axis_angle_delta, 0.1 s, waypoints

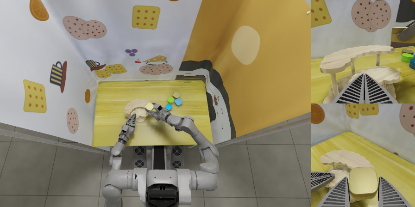R 489 80 169, 53 55 -65, 72 -69 0, 68. L 450 208 78, 91 -31 -26, -32 -95 0, 0. Camera 71 33 1398, 34 0 -94, 1 -100 0

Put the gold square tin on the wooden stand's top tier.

right position: 0.9 4.1 0.1; rotation: 0.07 -0.03 -1.00 4.2; gripper: 5.8
left position: -0.1 0.0 -0.1; rotation: 0.29 0.63 0.72 0.8
